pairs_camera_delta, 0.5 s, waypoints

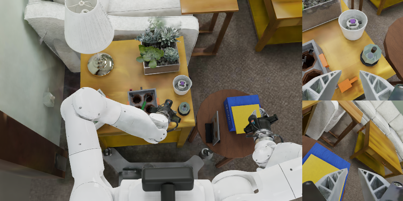R 479 52 1253, 16 -60 79, 74 -45 -50, 25. L 83 47 1348, 24 -22 95, 92 36 -15, 30. Camera 1423, -1 -35 -94

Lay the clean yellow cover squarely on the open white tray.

R: position x=+3 y=+59 z=-6 rotation rx=+7.3 ry=+14.6 rz=-7.0 grip=-1 | L: position x=+0 y=+0 z=+0 rotation rx=-0.1 ry=+0.0 rz=+0.0 grip=+1
